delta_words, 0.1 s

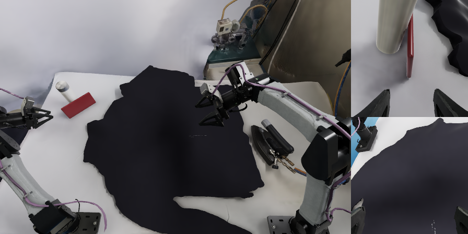R 85 595 358, -85 49 -19, -6 27 96, 88. L -592 742 445, 75 48 46, 64 -32 -70, 43. Camera 816, -1 86 50, 100 1 0

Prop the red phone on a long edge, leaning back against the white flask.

R right 0 tipaway 0 open 1 L up 4 tipaway 0 open 1
